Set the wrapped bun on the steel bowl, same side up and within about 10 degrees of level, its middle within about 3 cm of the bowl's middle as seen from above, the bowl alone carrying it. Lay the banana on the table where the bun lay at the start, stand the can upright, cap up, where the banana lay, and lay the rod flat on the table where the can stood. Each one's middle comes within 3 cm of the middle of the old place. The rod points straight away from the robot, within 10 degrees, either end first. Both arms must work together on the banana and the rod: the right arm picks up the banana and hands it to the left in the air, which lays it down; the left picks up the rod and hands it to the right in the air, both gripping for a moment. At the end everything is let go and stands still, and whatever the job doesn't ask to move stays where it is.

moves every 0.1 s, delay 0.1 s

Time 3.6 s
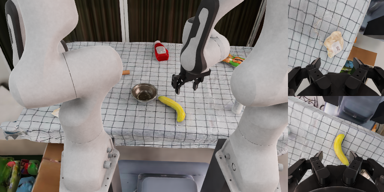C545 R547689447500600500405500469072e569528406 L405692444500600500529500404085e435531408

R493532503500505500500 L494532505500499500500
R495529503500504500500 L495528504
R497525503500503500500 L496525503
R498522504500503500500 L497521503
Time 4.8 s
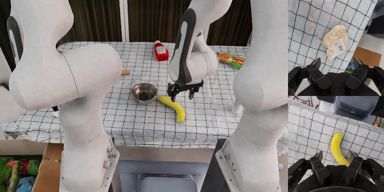C545 R544702448500600499403500477072e560538415 L401705445500600499531499405085e426542416

R499508502 L501507501
R499508501 L501507501
R499508501 L500507501
R500508500 L500507501
R500508500 L500506501
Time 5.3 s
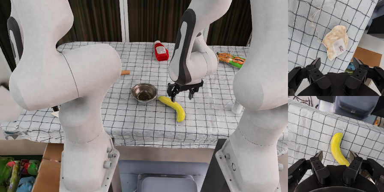C545 R544702448500600500403500477072e560539415 L401706445500600500531500405085e426543416

R500508500 L500506501
R500508500 L500505501
R500508500 L500505501
R500507500 L500504501
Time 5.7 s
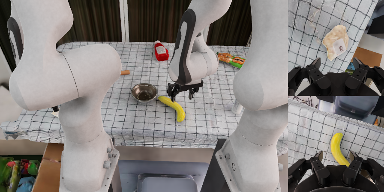C545 R544703448500600500403500478072e559539416 L401706445500600500531500405085e426543416

R499506501 L500504501
R499504501 L500504500
R498501502 L500504500
R498500501 L500503500
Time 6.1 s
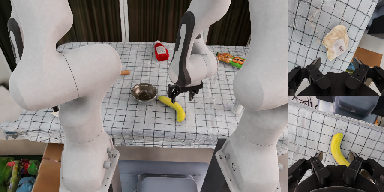C545 R544704448500600500402500479072e559540417 L401706445500600500530500405085e426543417

L500503500
L500503501
L500503501
L500503501
L500503500
L500503500
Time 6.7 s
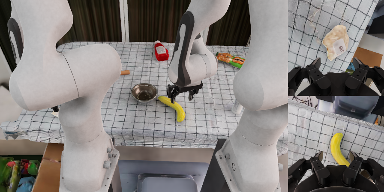C545 R543705448500600500402500479072e559541417 L401707445500600500530500405085e425543417

L500502500
hold
hold
hold
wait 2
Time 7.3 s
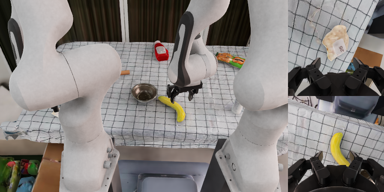C545 R543705448500600500402500479072e558541417 L401707445500600500530500405085e425544417

R502509499 L501514500
R504519498 L501526500
R504529497 L501533500
R504535497 L501535500500499499500
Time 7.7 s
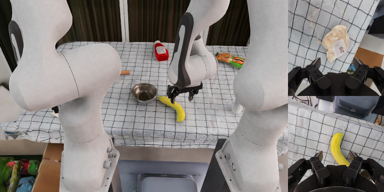C545 R544706448500600500402500479072e558542418 L401710445500600500530500405085e424546418

R502531499499501500500 L500528500
R501529500 L499521501
R499524502 L498514502
R499518503 L498509503
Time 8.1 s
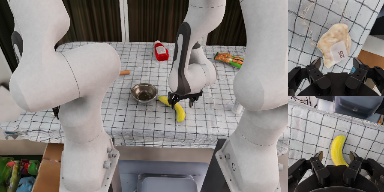C545 R545715447500600500402500479072e556550423 L402719444500600500532500405085e419554421

R499514503 L498508503
R499511502 L499508503
R499509502 L499508502
R499509501 L499509501
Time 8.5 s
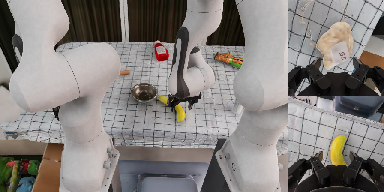C545 R545719447500600500402500480072e555554425 L402721445501600500532500405085e418557422

R499509501 L499510501
R499510501 L499510501
R499508501 L499507502
R499505501 L499504502
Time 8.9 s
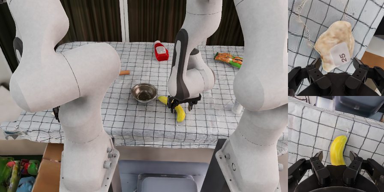C545 R545721447500600500402500480072e554556426 L402724444500600500532500405085e417560423

R499503501 L499502502
R499502501
hold
hold
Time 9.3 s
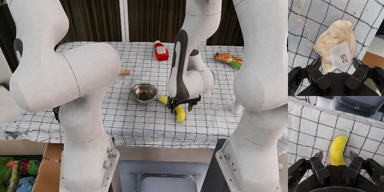C545 R545722447500600500402500480072e554557426 L401725445500600500532500405085e417560423

hold
hold
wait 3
R500500500500500500460 L500500499500500500460
R500500500500500500460 L500500499500500500460
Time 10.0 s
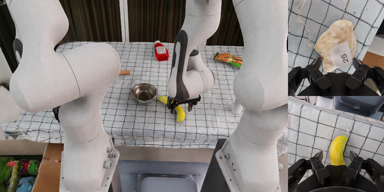C545 R545722448500600500402500480071e554557427 L401725445500600500531500405084e417561423

R500499500500500500460 L501500499500500500460
R500499500500500500460 L501501499499499500460
R500499500500500500461 L501501499499499500460
R500500500500499500464 L501501499499499500460
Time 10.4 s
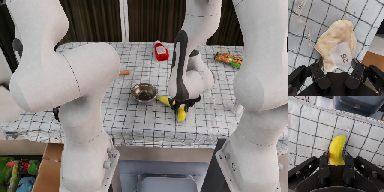C545 R545722448500600500402500480036e554557427 L401724445500600501530501405073e417560423

R500500500500499500464 L501501499
R500500500500499500464 L501501499
L501501499
L501501499
L501501499
L501501499
R501497500 L502494499
